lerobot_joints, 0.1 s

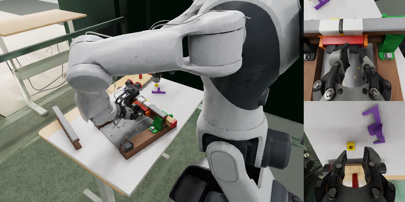R joints 6 -57 -42 -66 -144 -19 -47, 458 -270 52, -4 4 -100, -7 100 5, 36. L joints 2 -58 52 -73 52 -27 46, 328 96 94, -21 -83 -52, -97 26 -2, 20. Camera -114 660 698, 44 -67 -60, -83 -55 0
{"right_j1.pos": 5.7, "right_j2.pos": -57.2, "right_j3.pos": -41.9, "right_j4.pos": -66.5, "right_j5.pos": -144.4, "right_j6.pos": -18.7, "right_j7.pos": -47.5, "right_grip.pos": 30, "left_j1.pos": 2.0, "left_j2.pos": -58.3, "left_j3.pos": 51.5, "left_j4.pos": -72.8, "left_j5.pos": 52.4, "left_j6.pos": -26.9, "left_j7.pos": 46.0, "left_grip.pos": 16}

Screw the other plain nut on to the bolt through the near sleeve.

{"right_j1.pos": 6.2, "right_j2.pos": -57.3, "right_j3.pos": -42.8, "right_j4.pos": -66.6, "right_j5.pos": -146.3, "right_j6.pos": -18.0, "right_j7.pos": -46.6, "right_grip.pos": 31, "left_j1.pos": 2.0, "left_j2.pos": -58.3, "left_j3.pos": 51.5, "left_j4.pos": -72.8, "left_j5.pos": 52.4, "left_j6.pos": -26.9, "left_j7.pos": 46.0, "left_grip.pos": 0}
